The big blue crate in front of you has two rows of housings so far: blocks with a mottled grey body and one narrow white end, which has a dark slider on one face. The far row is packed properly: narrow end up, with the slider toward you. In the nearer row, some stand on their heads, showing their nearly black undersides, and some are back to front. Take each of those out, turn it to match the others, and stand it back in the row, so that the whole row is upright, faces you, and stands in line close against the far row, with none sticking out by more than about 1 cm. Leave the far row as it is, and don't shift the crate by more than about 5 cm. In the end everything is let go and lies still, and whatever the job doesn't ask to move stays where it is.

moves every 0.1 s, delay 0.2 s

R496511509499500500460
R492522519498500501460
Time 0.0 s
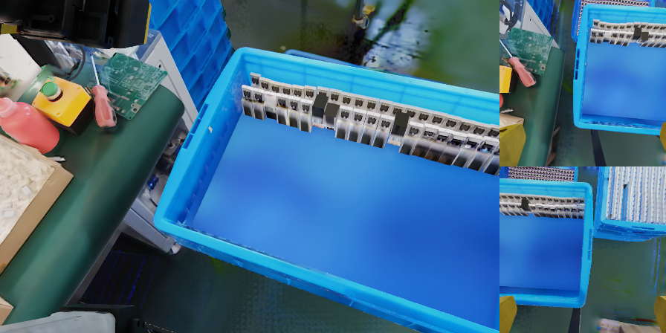C562 R586563285512588546596501472094 L452564325511588545597501474094

R493520517498501501461
R494520522499502500482
R495521526500503499490
R491528531
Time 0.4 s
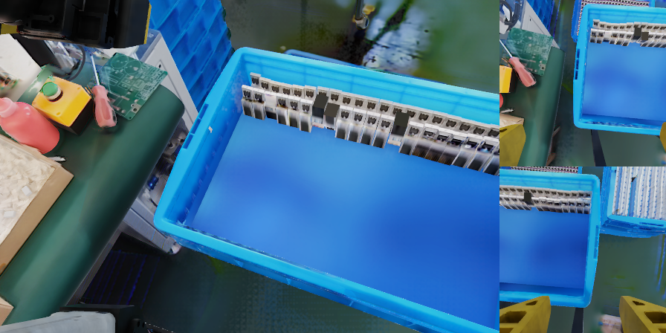C562 R583570289510590542596503472038 L452564325511588545597501474094

R495522525
R497521525500504499500
R496521528501504499500
R492528532499503500500
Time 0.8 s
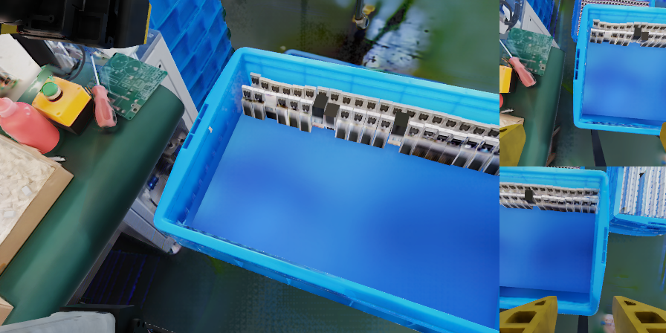C562 R580579296509591540596503472037 L452564325511588545597501474094

R494524525
R495523525
R494523526500503499500
R491528531
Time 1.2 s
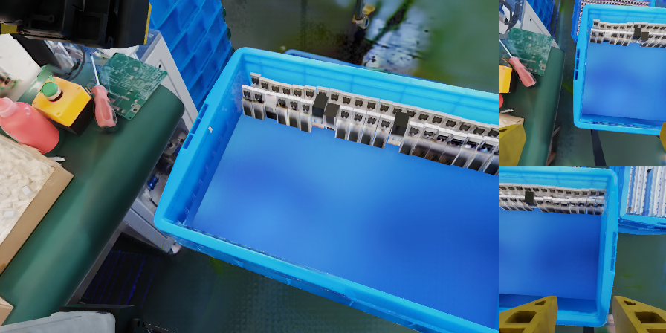C562 R576588304509592537596503471037 L452564325511588545597501474094

R493524526
R493526525499503499500
R493524526499503499500
R490529531
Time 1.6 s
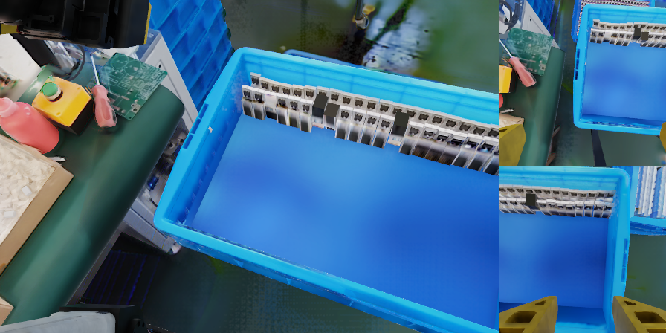C562 R573597311508593535595503470037 L452564325511588545597501474094

R493523525499502500500
R493522526
R493521528500502499500
R490526533500502499500
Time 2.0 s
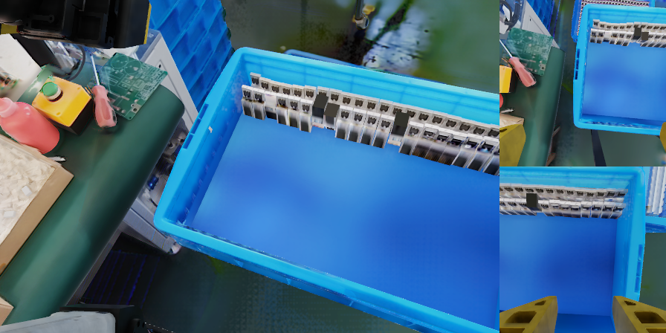C562 R570606318507595531595503469037 L452564325511588545597501474094

R491520528
R492518528501502499500
R493517531501502499500
R491522536501502499500
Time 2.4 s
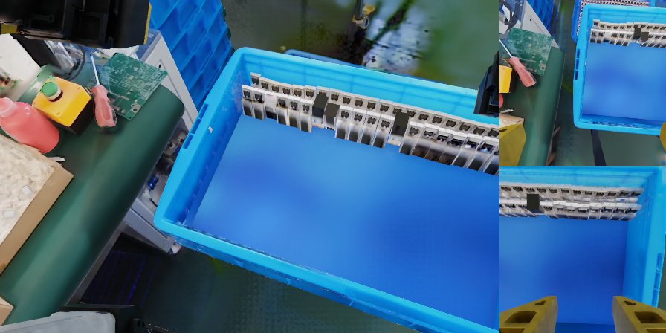C562 R566615325507596528595502469037 L452564325511588545597501474094

R492520528
R491522526500502500500
R491521528500502500500
R489524535500502500500
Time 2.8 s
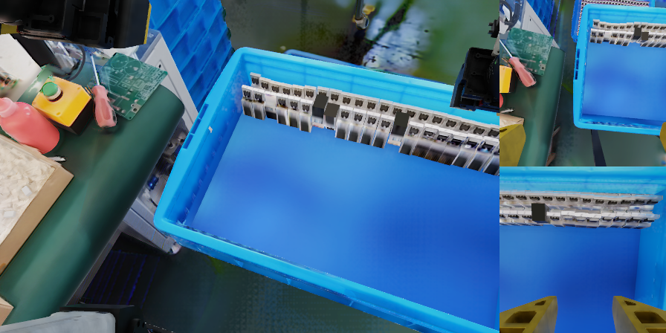C562 R563624332506596526595502468037 L452564325511588545597501474094

R490521527
R489522524499501499500
R490523525498501499500
R489527532498501499500
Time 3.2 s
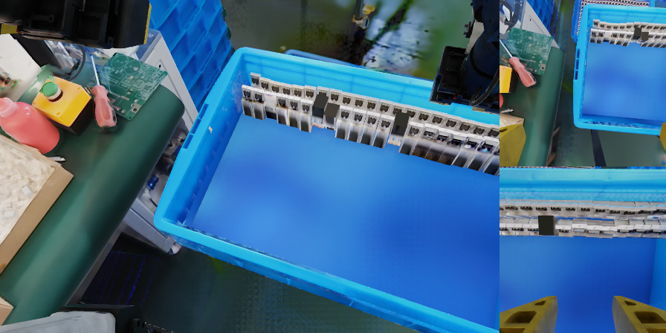C562 R560631339506597525595503468037 L452564325511588545597501474094

R491524522
R490527517496501500500
R490527518496502500500
R488529526496502500500
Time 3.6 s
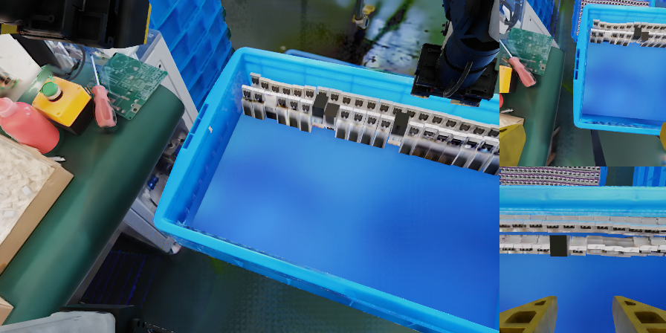C562 R557639348505597524594503467037 L452564325511588545597501474094

R489526518496501500500
R490527509495501500500
R492525503494501500500
R494524506495501500500
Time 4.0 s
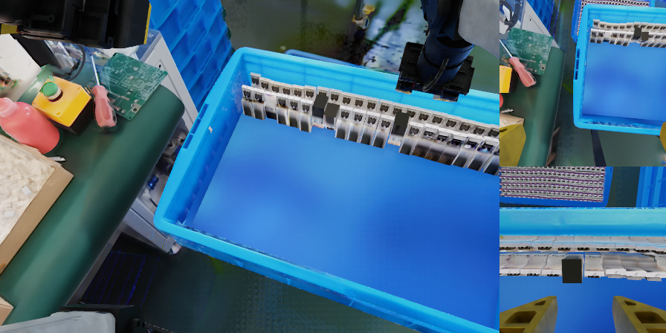C562 R554648356505597522594503466037 L452564325511588545597501474094

R494523505496501500500
R494521501495500500500
R494515498496500500500
R494512498497500500500
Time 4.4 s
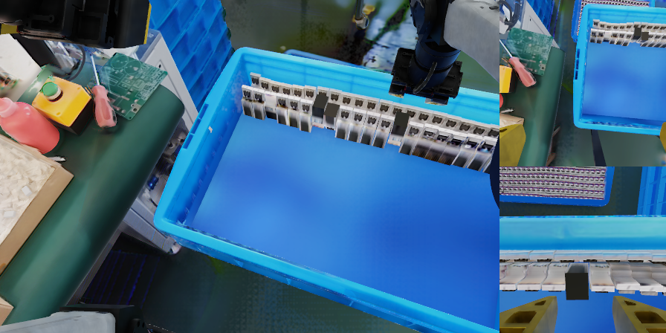C562 R553653359505598521594503465037 L452564325511588545597501474094

R495512497497500500500
R496514497497500500500
R496516497497500500500
R496517497497500500500
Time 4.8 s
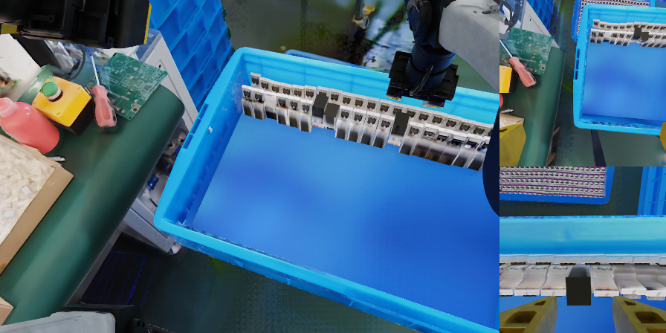C562 R553655359505598519594503465037 L452564325511588545597501474094

R496514499
R496511500
R496507501
R496505501
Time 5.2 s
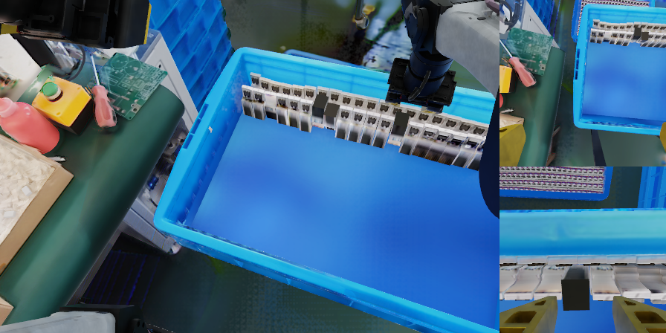C562 R553658358505598518594502465037 L452564325511588545597501474094

R496504501
R496505501
R496505500
R497504499
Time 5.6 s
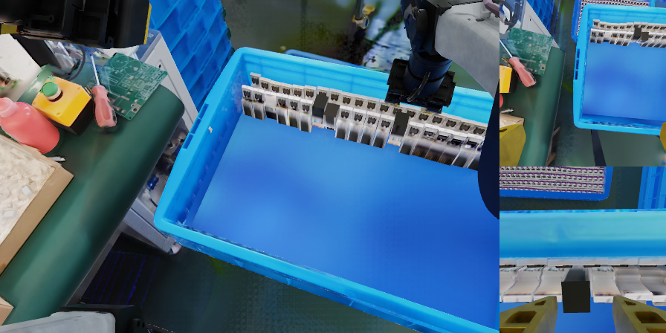C562 R553658359505598518594502465037 L452564325511588545597501474094

R499502497
R501500498
R501500498
hold
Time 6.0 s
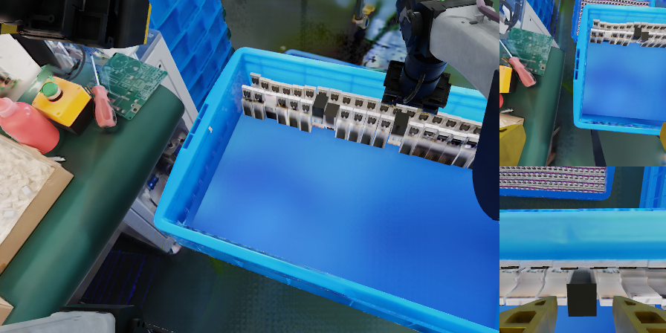C562 R552660359504598517594502465037 L452564325511588545597501474094

hold
R499503498499500501500
R497506497499499503500
R497509498
R498512498
R499516498
R500517498
R501517498
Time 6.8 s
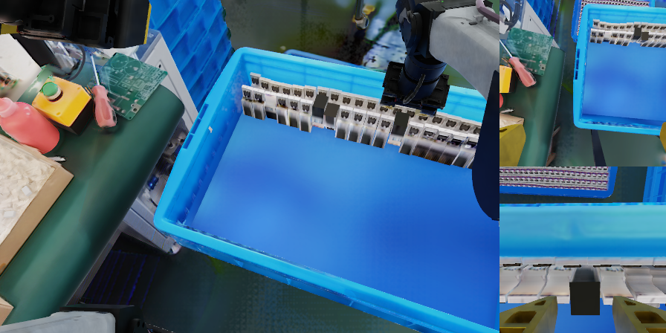C562 R551661358502599517594504465037 L452564325511588545597501474094

R501516499
R501516499
R501517499
R501513500500500500500
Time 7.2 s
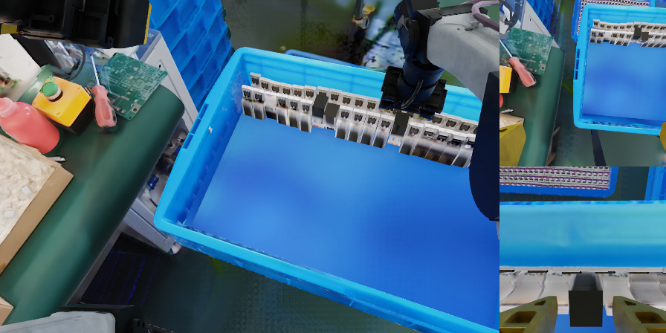C562 R551664358502599517594504465037 L452564325511588545597501474094

R502511500
R502510498
R501506499
R501504500
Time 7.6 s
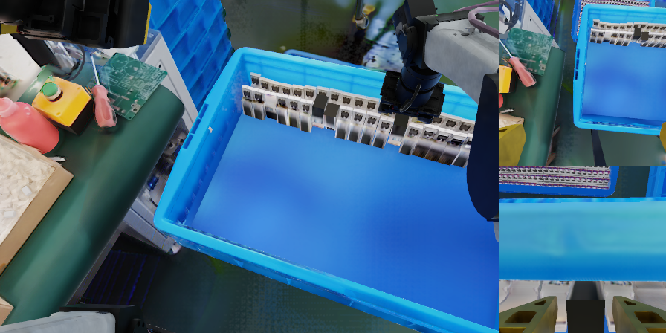C562 R551666358502599517594504465037 L452564325511588545597501474094

R501504500
R502504499
R501504498
R501504497
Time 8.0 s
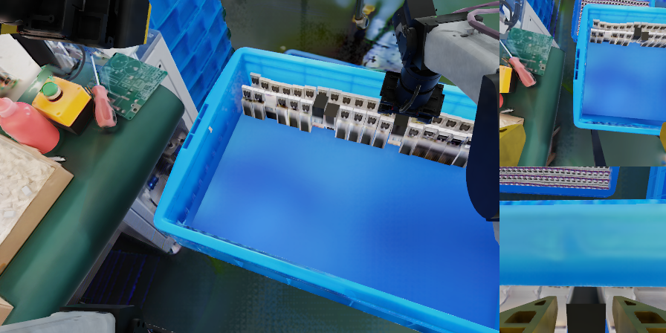C562 R551666359502598518594504465037 L452564325511588545597501474094

R500503497
hold
hold
hold
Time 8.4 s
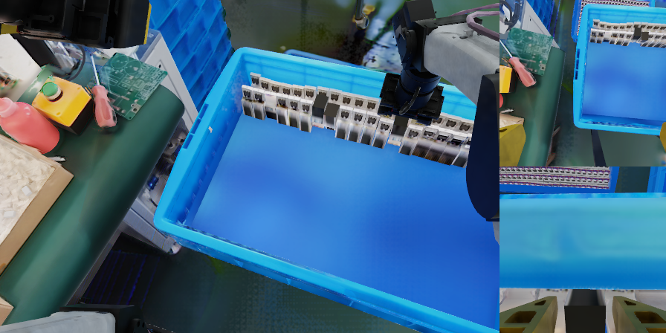C562 R551667358502599517594504465037 L452564325511588545597501474094

R500500500500500500463 L500500500497479489462
R500500500500500500463 L500500500493459477462
R500500500500500500478 L500500500491442468480
R500500500500500500478 L500500500489433463500
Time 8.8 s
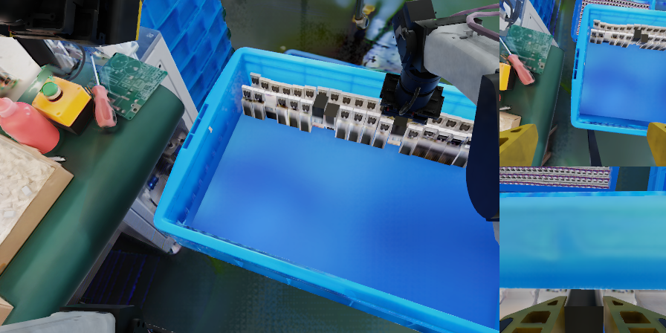C562 R551667358502599517594504465023 L452564325512588545599490495057

R496497502501500503478 L508509503488447470500
R491494504502500506490 L514517505486463478500
R492494504502500505490 L522528509484477483500
R492494503502500505490 L528535511482484485500
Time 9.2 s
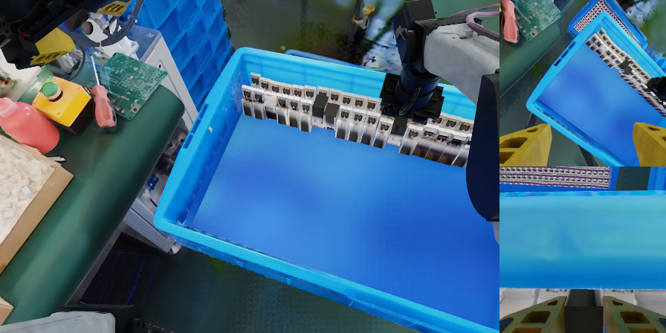C562 R551667358502599517594504465023 L454566325513590542584467544057

R494494503502500504490 L525530509485488488500
R494494503502500504490 L526528508486489488500
R494494503502500504490 L527528508486490488500
R494494503502500504490 L525526507487491489500
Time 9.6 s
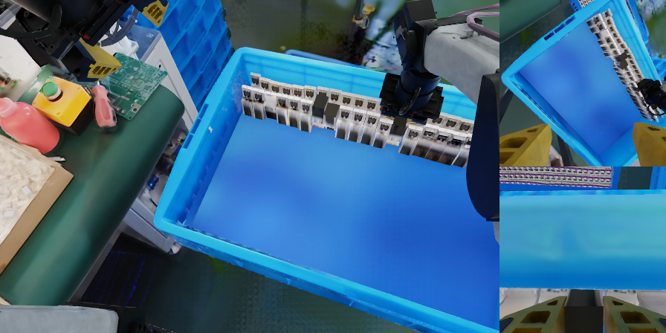C562 R550667358501599517594505465023 L461575328518593531575467557057

R495486503502500503490 L527530508485491489500
R495479503502500503490 L529532508484491488500
R495476503 L527528506486492489500
R499462502501500499490 L528530506485492488500
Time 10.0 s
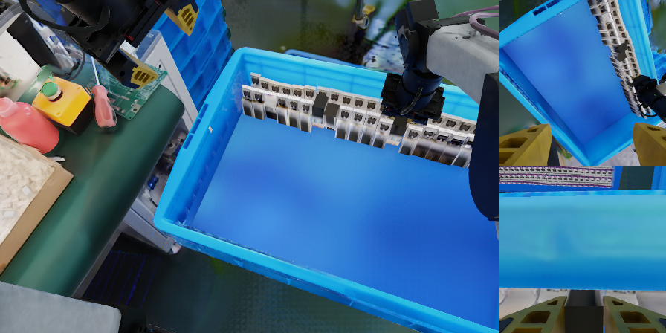C562 R550667358499598517593507465023 L468584332525595520567468567057

R504448502500500496490 L529530506484492488500
R506442503501500494490 L527527505485493489500
R504432502504500495490 L527528504485493489500
R502429496504500495490 L527526503485493489500
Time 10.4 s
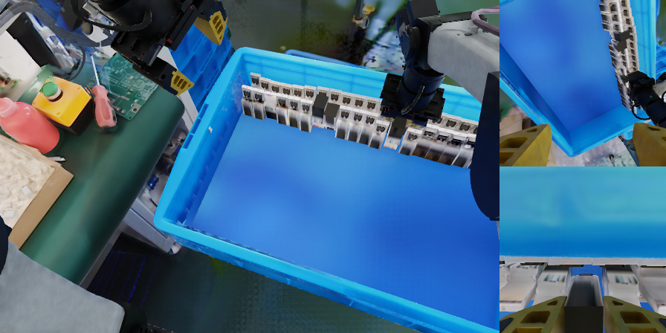C562 R549664356497599513593507465023 L475593335533594510558472576057

R500429490504500495490 L528526503484492489500
R500445492503500495490 L521520501487494491500
R497462490504499502490 L524523502485494490500
R494474489505499508490 L527525503484493489500
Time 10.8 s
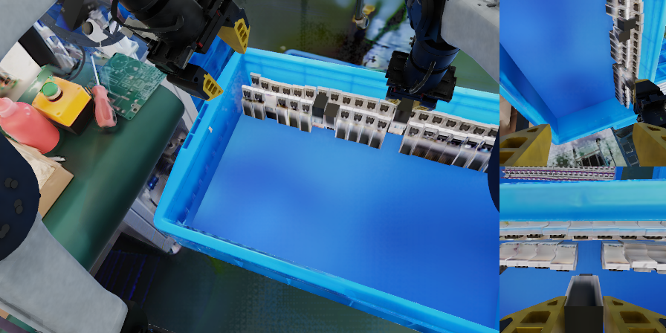C562 R548647354497599517593509465023 L482601338541591501550476583057

R494479489505499510490 L526526502484493490500
R492474498510499513490 L529528504483493489500
R492469505514499515490 L531526505483492487500
R494468507514499514490 L529522504484493488500
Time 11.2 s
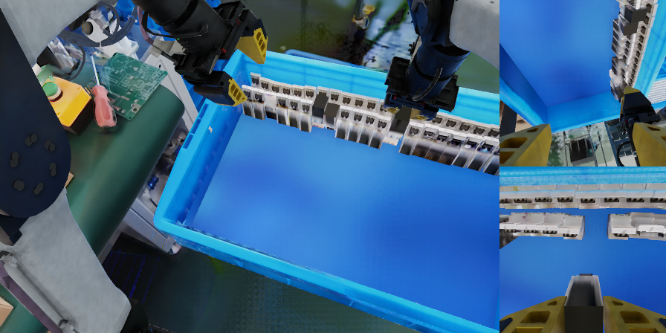C562 R544646346485598515592520466023 L489611341550586492542484589057

R492469508515499515490 L531523506483492487500
R490470508515498516490 L533522508483492487500
R491473506513498515490 L531518508485492488500
R491472507513498514490 L536516501487494490500
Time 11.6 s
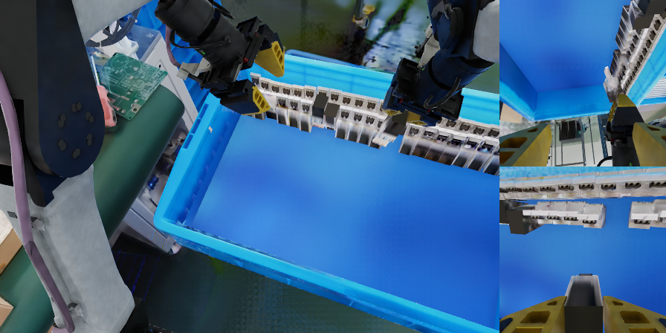C562 R541644343468593521587537467023 L496621343559579484534493594057

R491471508514498514490 L541512495489495491500
R490471506514498515490 L548510493491496492500
R494472509513499511490 L536509493491497494500
R495472510512499511490 L532511491492497496500
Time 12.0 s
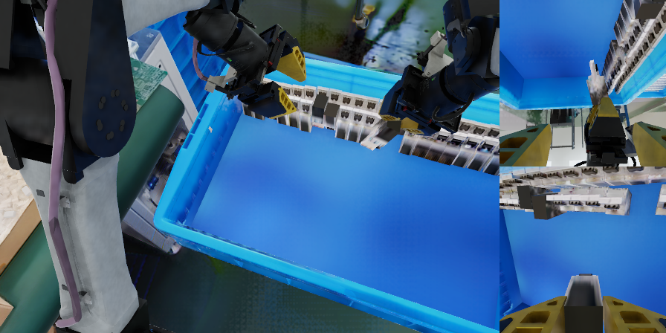C562 R538642341454585525580552470023 L508625344565574482531496595057

R495473510512500510490 L528512490492497498500
R495473508511500510490 L528511489493497498500
R496474507510500508490 L527513487493498499500
R497474510510500507490 L521513487493499499500
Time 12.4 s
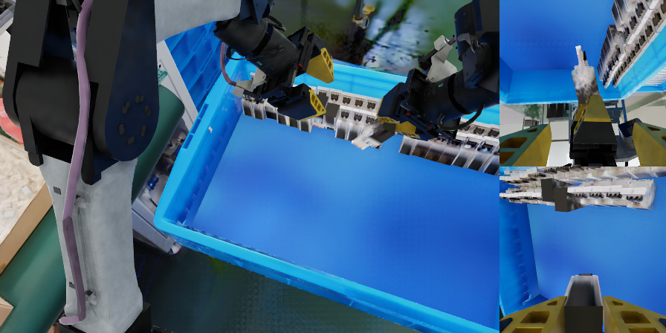C562 R536641340446579528575561472023 L516626344567573483529496596057

R499475510510500505490 L515514489493499500500
R500476509509500504490 L510515491493498500500
R501477509509500503490 L508516490493499500500
R501477509508500503490 L507516489493499500500
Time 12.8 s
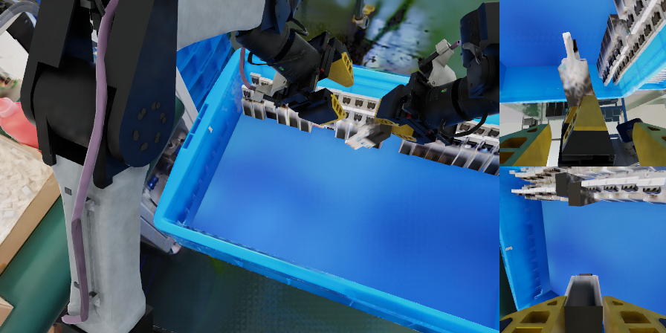C562 R534640339441574530570566474023 L522628343567572483529496596057

R501478509508500503490 L508515489493500500500
R502478509508500503490 L507515489493500501500
R502478509508500502490 L507514489494500501500
R502478509507500501490 L505511490494500501500
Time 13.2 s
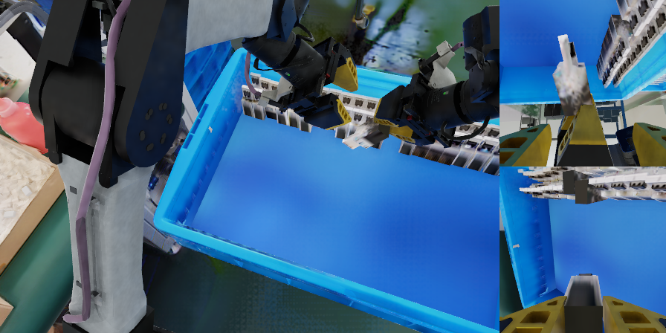C562 R534639339437571532567570475023 L524631342567572482528497596057

R503478510507500500490 L503510491494500501500
R503479510507500500490 L501509491494500501500
R503480510507501499490 L500509491494500501500
R504480510507501499490 L500509491494500501500
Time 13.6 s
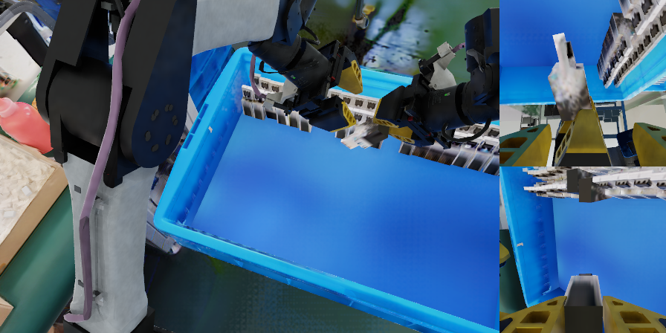C562 R533639339436570532566571476023 L525631341568572482528497596057

R504482508506501499490 L500509491494500501500
R503489506504500499490 L500508491494500501500
R502497503 L500505493496500500500
R500502501 L500502495497500500500
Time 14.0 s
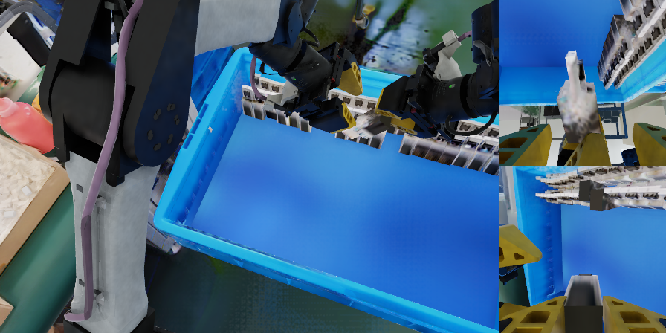C562 R534633341437568536566572480023 L525633341567572481528499596057

R500502501 L500499497
R500502501 L500498499
R500502501
R500502501
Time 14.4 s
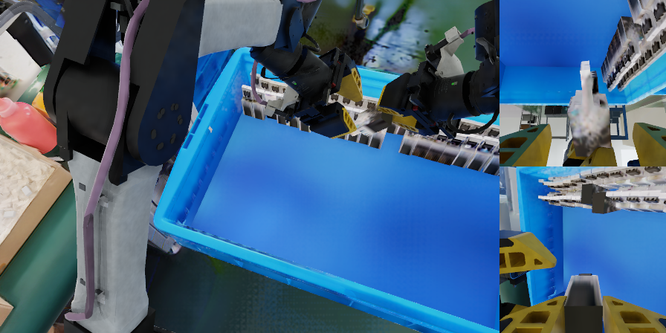C562 R534633341437568537566572480023 L525634340567571480528501596057

hold
R500502500
R500503499
R500504498
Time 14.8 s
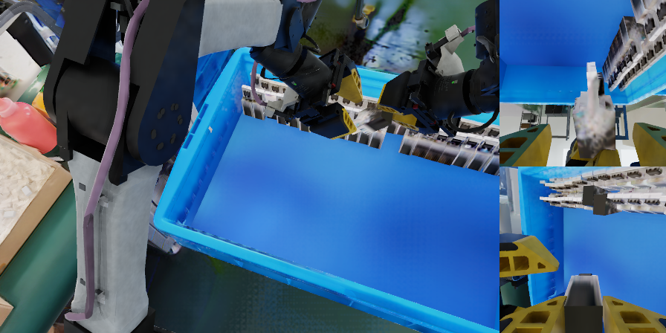C562 R534633341437568537566572481023 L525634339567571479528502596057

R500504499
R500504499
R500503499
R500504499 L507500500
R500503499 L514500499
R500503500 L518504498
R500502500 L518508500
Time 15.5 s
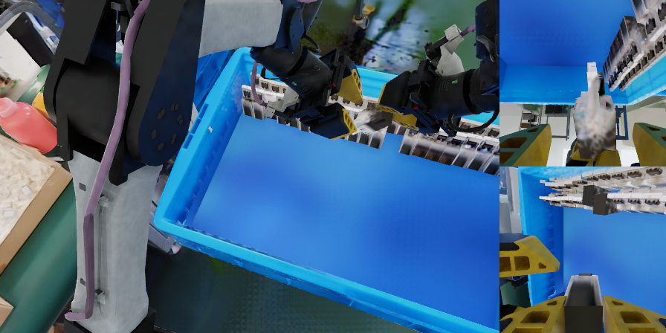C562 R534633341437568537566572481023 L526634338567571478528503596057

L515511502
L512512504
L508508505
L505505505
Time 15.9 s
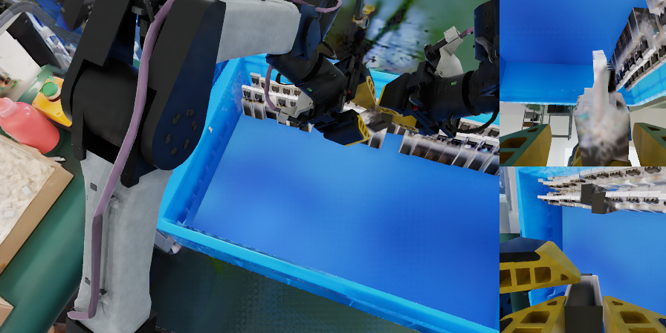C562 R534634341437568536566572480023 L531636336567571477529504596057

L502503505
L501503505
L500504504
L500504504
